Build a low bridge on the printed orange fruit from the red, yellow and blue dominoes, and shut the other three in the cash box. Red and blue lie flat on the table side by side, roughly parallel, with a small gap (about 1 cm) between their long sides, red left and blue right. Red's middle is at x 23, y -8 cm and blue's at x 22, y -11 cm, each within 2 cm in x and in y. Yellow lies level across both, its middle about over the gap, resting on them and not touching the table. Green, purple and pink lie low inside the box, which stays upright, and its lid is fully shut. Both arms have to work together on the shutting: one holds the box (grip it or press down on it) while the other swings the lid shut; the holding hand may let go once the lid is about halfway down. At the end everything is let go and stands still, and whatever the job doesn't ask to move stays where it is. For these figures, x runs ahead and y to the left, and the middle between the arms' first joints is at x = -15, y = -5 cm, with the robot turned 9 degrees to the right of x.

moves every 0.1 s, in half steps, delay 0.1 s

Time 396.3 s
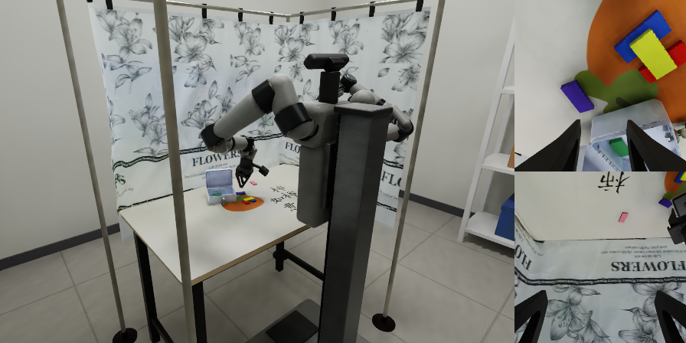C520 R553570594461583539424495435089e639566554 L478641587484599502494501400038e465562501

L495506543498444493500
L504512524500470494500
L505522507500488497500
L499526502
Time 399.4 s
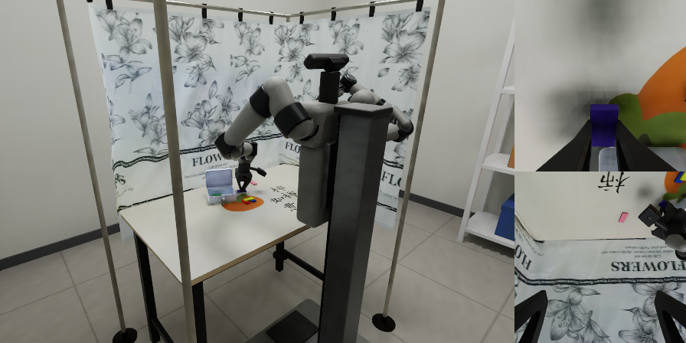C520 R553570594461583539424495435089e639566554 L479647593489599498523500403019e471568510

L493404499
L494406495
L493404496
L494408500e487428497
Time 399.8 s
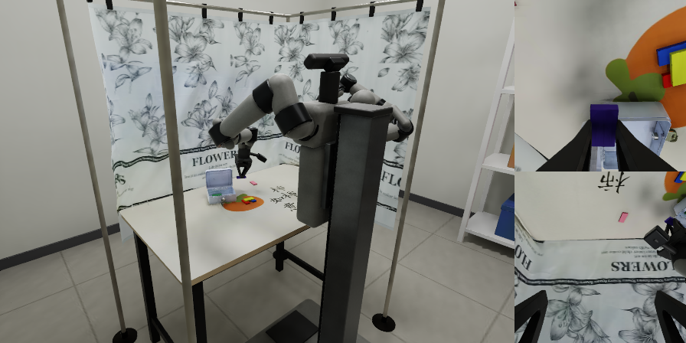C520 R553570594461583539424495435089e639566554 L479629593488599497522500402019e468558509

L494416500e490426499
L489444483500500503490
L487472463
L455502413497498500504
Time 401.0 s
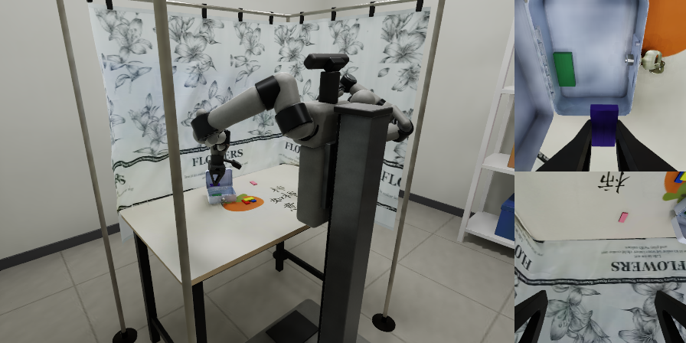C520 R553570594461583539424495435089e639566554 L451638572488599497523500403019e458552490

L506532505
L502510504
L500500506502500501490
L500496503
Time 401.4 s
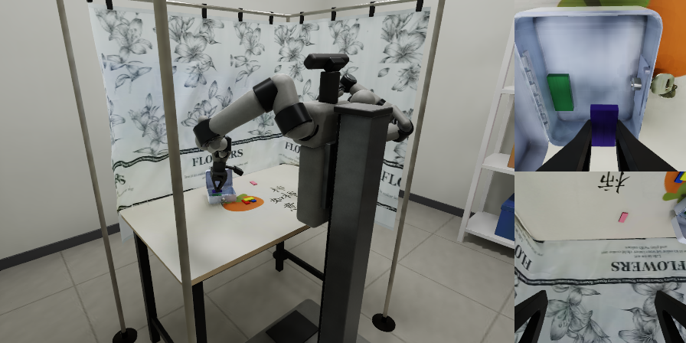C520 R553570594461583539424495435089e639566554 L452643573489599497523500403019e459555491

L500496503500500500504
L500496503
L500496503
L502496501500500500490
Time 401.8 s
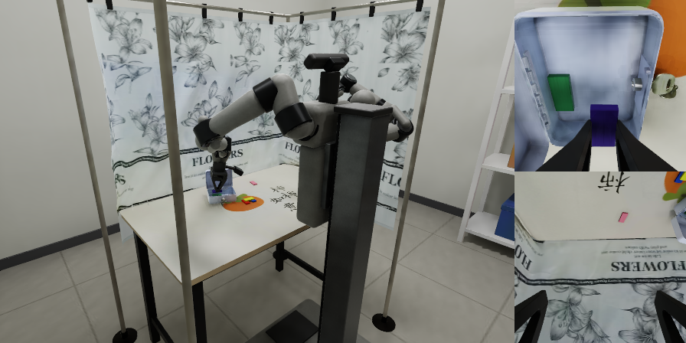C520 R553570594461583539424495435089e639566554 L452643573489599497523500403019e459555491

L502498501
L500498500500500500504
hold
R499508502497500503500 L497504497
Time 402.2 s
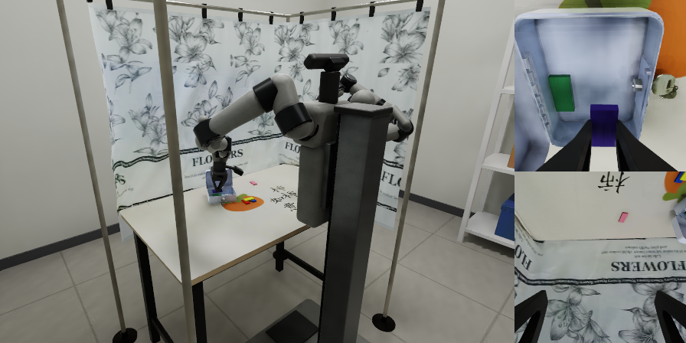C520 R553570594461583539424495435089e639567553 L452643573489599497523500403019e459556492

R499518502495500506500 L495508496500496500500
R499554507486500514500 L494524495500494500490
R497582510478500523500 L492536494
R497604513470500530500 L498546496500498500504
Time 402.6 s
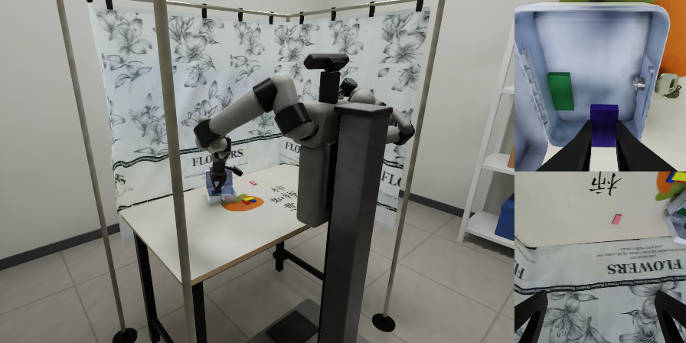C520 R552580595453583530425481436089e639573550 L451646572488599497525500403019e459557492

R497608513469500534500e479598454 L501546498
R492604516470502532500e464600462 L503534503
R480592520473504532500 L504522501500500500490
R454568527482508519500 L500508503500500500514
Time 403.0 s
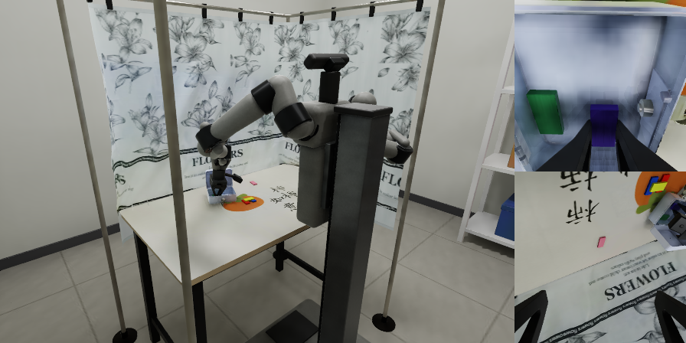C520 R550603597437576512432452444089e635588544 L451652572488599496526499403019e460561493

R433554533485512508500 L497502503502500501511
R414536535492512501500 L497500500502500501508
R408536535493512496500
R407534537495512493500 L497482500
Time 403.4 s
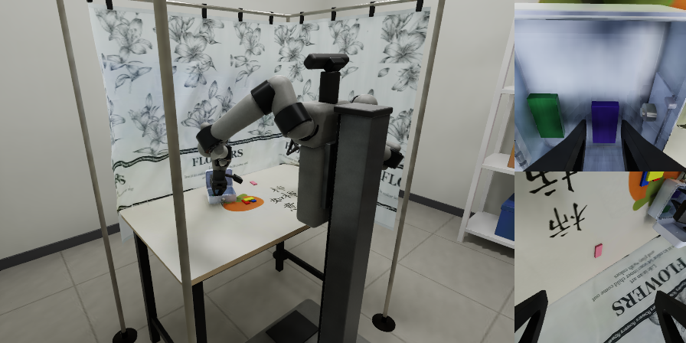C520 R535614603435575509429444457089e629592550 L451652572488599496526500403029e460560493

R408534541496512492500 L497466500
R409532544496512492460 L498436499
R409532549496514492460 L494414495
R403524563511508475462 L483404480503498497471
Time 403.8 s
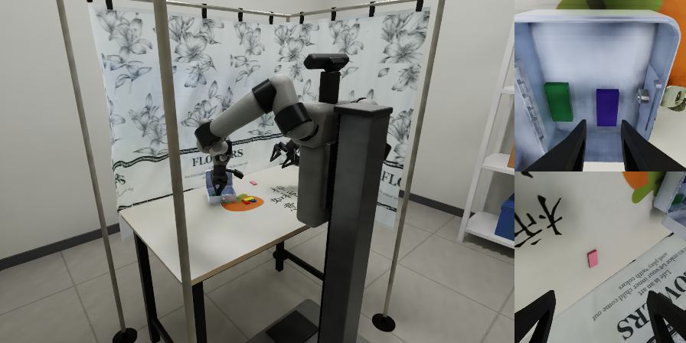C520 R516624608441580508423446466055e619589565 L452642573488599498525501403029e459555489

R397516576525504458483 L473406464505498494471
R397512589541496445500 L444410424513496487484e476442389
R399520593546490439500 L425408396518498484500e484436357
R428542557532490456500 L408410376521496481500
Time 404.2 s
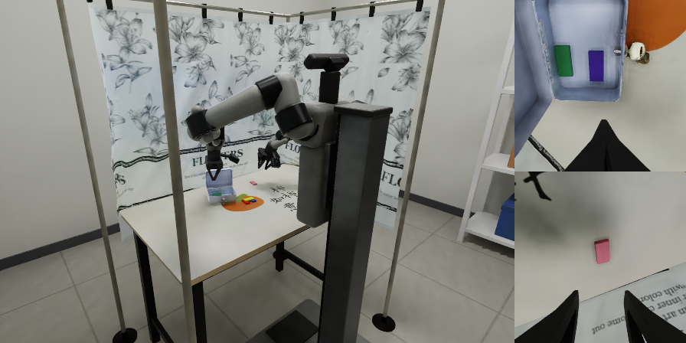C520 R499634623476593527410489457037e597586578 L445621564497600509524509403000e456543474

R451548527517494480500 L410422367520494480500
R484554507506498492500 L426424386518494481500
R497556497 L439426405517496486500
R495526496 L464456444509498492500
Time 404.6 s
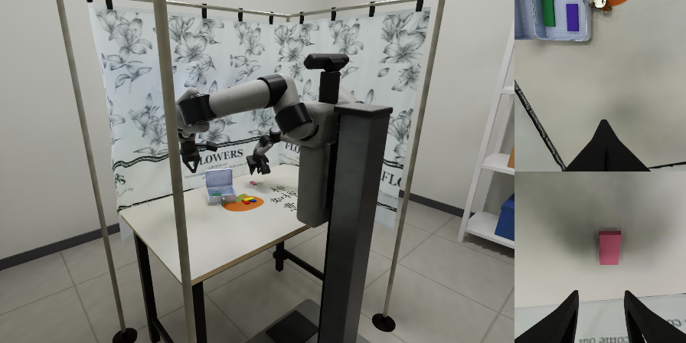C520 R494643627484593534411501455037e582586580 L431606542510597521527518405000e458531453

R497510497 L478480471
R498504499 L495496491
hold
hold
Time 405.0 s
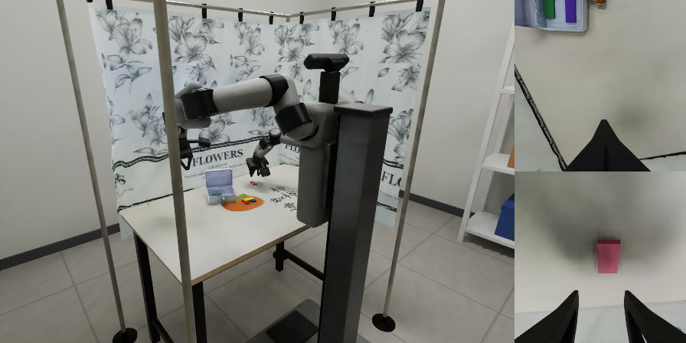C520 R493644627484593534411501455037e581587579 L428604538511597522528519406000e460528449

hold
R500502494500498500500
R496502492499496502500
R496516489500494500500
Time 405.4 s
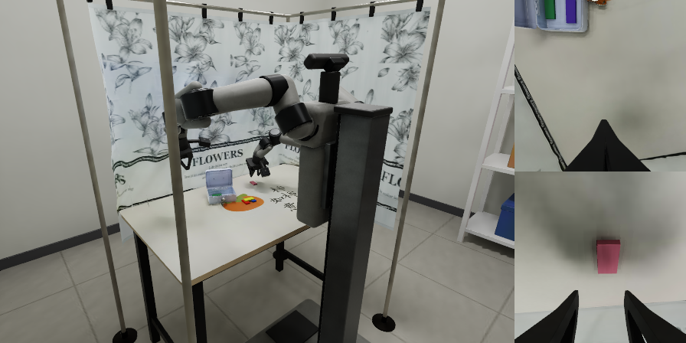C520 R493645626483593533411500455037e581587579 L428604539511597523528519406000e460528449

R496526489
R497540487
R501550493
R503540497
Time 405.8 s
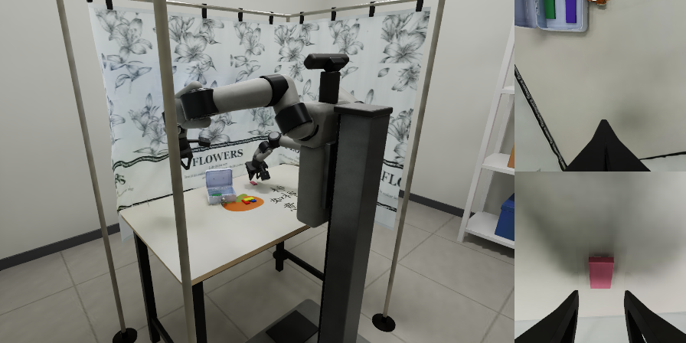C520 R493651625483593534412501452037e580589578 L428604538511597523528519406000e460528449

R498522499
R496508499
R497504500
R500504500499500502474
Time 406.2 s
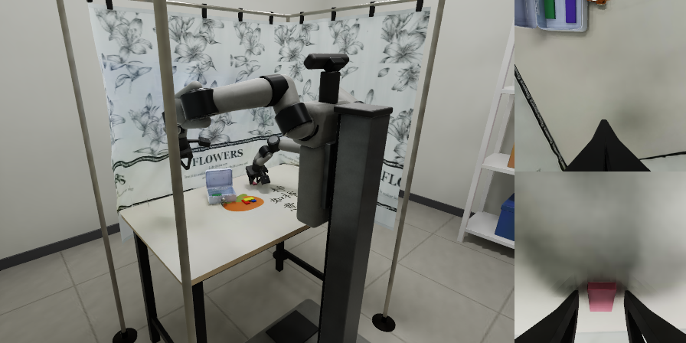C520 R493654625483593533412501452037e580590577 L428604538511597523528519406000e460528449

R500504500499500502473
R503504503500500500484
R504502498500500500493
R503500497500500500493
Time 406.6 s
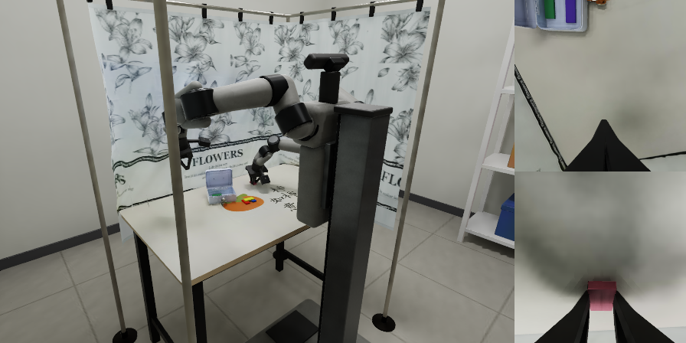C520 R492654625482593533412500452019e580590577 L428604538511597523528519406000e460528449

R503500497500500500493
hold
hold
R503490500
R503480500
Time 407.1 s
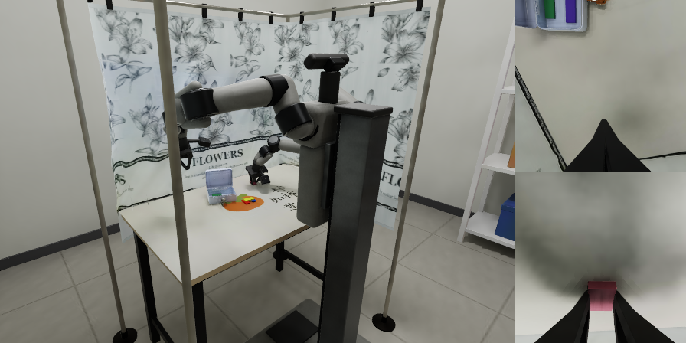C520 R492654624481592533413500452019e581591577 L428604538511597523528519406000e460528449

R493448465498506499490
R485422430498512499490
R463424370499522502490
R454444328500530500490
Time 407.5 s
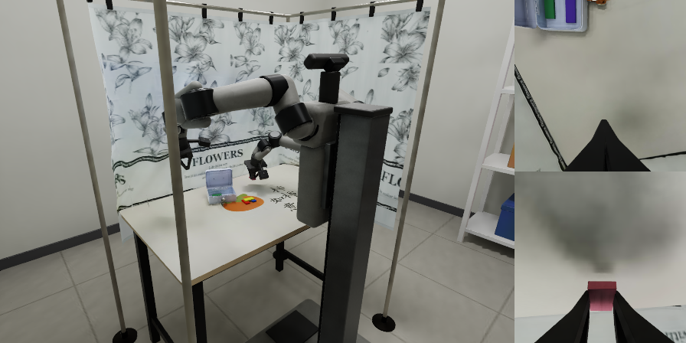C520 R490640614486592537408502461019e581593574 L428604538511597523528519406000e460528449

R440482317494532500490
R429494352496534502490e445474509
R425494406500536500490
R420482446507534501490
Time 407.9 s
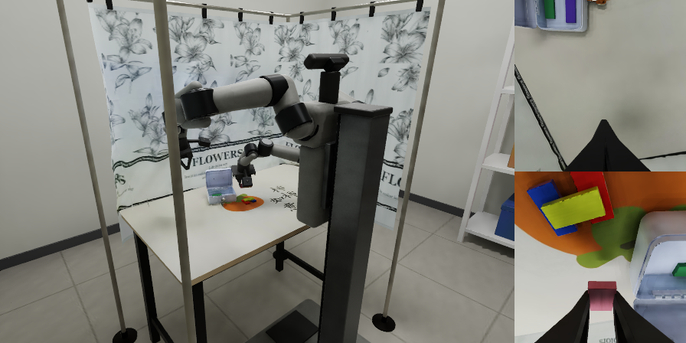C520 R477641578494594534402501481019e572595568 L428604538511597523528519406000e460528449

R417476496506532502490
R423480511502520501490e409450500
R452492530500512500490e446460505
R476500532
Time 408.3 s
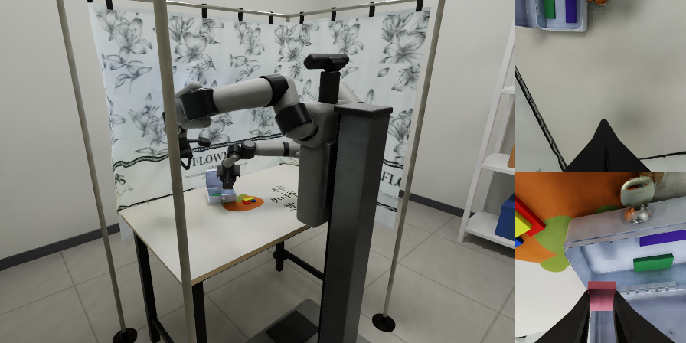C520 R464639581500593538400501499019e557585572 L428604538511597523528519406000e460528449

R491512514
R496522502
R497514497e492478509
R498506496e493470512
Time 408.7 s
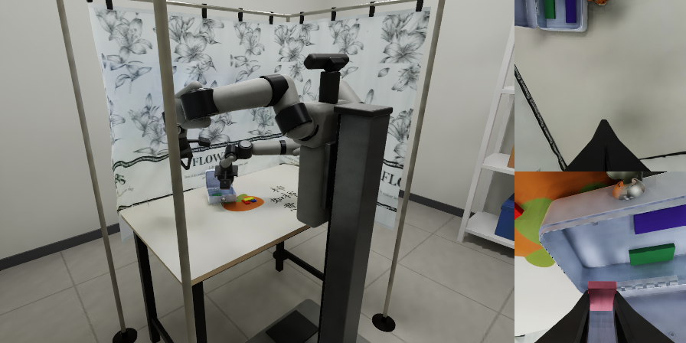C520 R463642582500593537400501498019e554582573 L428604538511597523528519406000e460528449

R499496504
R494490510
R499498504
hold
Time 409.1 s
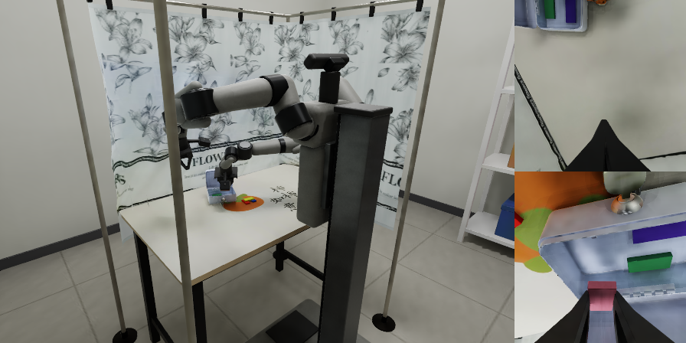C520 R463642582500593538400501498019e553579574 L428604538511597523528519406000e460528449

hold
hold
hold
hold
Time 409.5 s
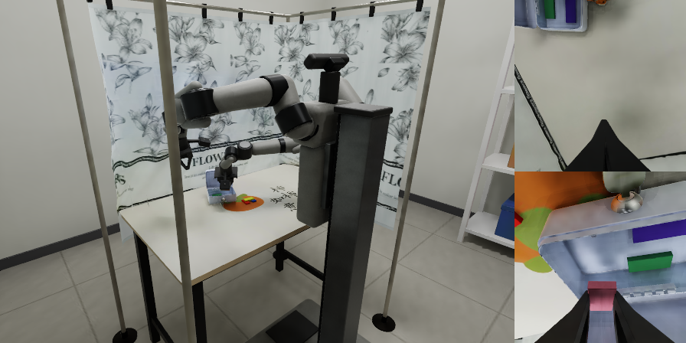C520 R463642582500593538400500498019e553579574 L428604538511597523528519406000e460528449

hold
R500504500
R501508498
R501524498
R500538497502498501490e491494498
R501546496e490494497
R504546493
